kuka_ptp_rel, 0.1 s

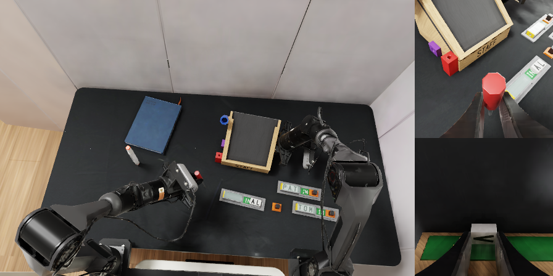R joints 3 123 -77 25 46 85, 403 -214 24, 5 33 -94, -99 16 0, 21. L joints -31 87 -22 47 -34 -36, 241 57 142, 42 -73 -54, -80 -58 16, 14. Camera -15 18 1012, 41 2 -91, 5 -100 1

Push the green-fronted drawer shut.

R: PTP_REL {A1 -1.28, A2 -1.30, A3 0.29, A4 -0.50, A5 1.35, A6 -0.51}
R: GRIP(15.2)
L: GRIP(0.0)
